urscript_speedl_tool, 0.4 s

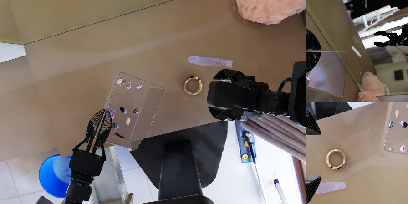R 113 715 -83, -40 92 -2, 15 9 98, 71. L -180 676 -135, 29 32 90, 90 23 -37, 3. Camera 855, -7 99 -15, 100 8 0

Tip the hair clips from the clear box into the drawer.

speedl(in_tool([0.000, 0.000, 0.000, 0.00, 0.00, 0.00]), a=5) # right
rq_move(81) # right
speedl(in_tool([-0.031, -0.017, -0.137, -0.17, -0.15, 0.43]), a=5) # left
rq_move(255) # left
